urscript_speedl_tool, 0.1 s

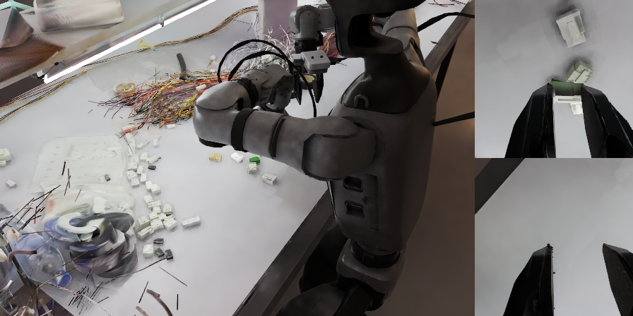R 164 547 895, 9 91 -40, -98 1 -20, 36. L 60 592 761, -7 99 10, -82 0 -57, 19. Camera 656, 0 63 78, 100 0 0

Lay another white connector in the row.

speedl(in_tool([0.000, 0.000, 0.000, 0.00, 0.00, 0.00]), a=5) # right
rq_move(140) # right
speedl(in_tool([0.009, -0.034, 0.000, 0.29, -0.24, 1.37]), a=5) # left
rq_move(232) # left
